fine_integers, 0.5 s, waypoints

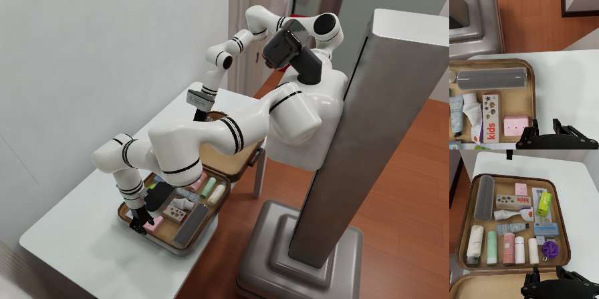R 359 56 152, 16 43 -89, 99 -7 14, 34. L 317 421 131, 0 0 -100, 7 100 0, 29. Camera -72 711 894, 29 -64 -71, -91 -42 0
35907,5586,15203,-20707,-19826,-6207,3418,31683,42073,13130,-1098,-31360,8,2895

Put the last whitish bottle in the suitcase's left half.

36234,4862,15701,-20830,-19780,-6219,3284,31865,42498,14143,-1059,-31407,-82,3050
